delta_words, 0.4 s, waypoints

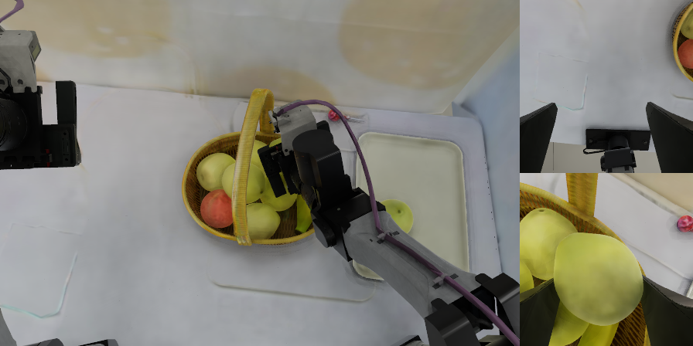R 74 769 365, -26 55 79, 91 -13 39, 73. L -277 558 269, -2 88 47, 100 0 4, 87. Camera 864, 2 92 40, 100 -2 0

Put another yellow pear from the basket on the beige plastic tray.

R up 5 away 4 tipaway 1 close 18 L right 0 tipaway 0
